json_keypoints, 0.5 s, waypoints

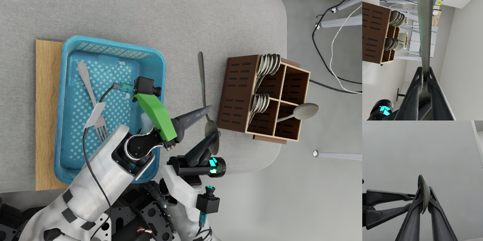R 247 -128 244, 71 -16 69, -10 -99 -13, 6. L 302 -111 234, 39 -92 0, 16 6 98, 7. Camera 312 193 716, -5 -47 -88, -1 -88 48
{"right": {"points": [162.3, -107.9, 161.4, 248.4, -114.6, 245.8, 245.7, -140.7, 242.3]}, "left": {"points": [254.2, -0.6, 234.9, 303.8, -109.9, 247.8, 299.4, -111.7, 220.9]}}

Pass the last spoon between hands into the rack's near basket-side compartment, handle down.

{"right": {"points": [162.3, -107.9, 161.4, 248.0, -117.8, 245.4, 246.0, -137.5, 242.7]}, "left": {"points": [254.2, -0.6, 235.0, 306.0, -109.1, 261.5, 297.2, -112.6, 207.2]}}
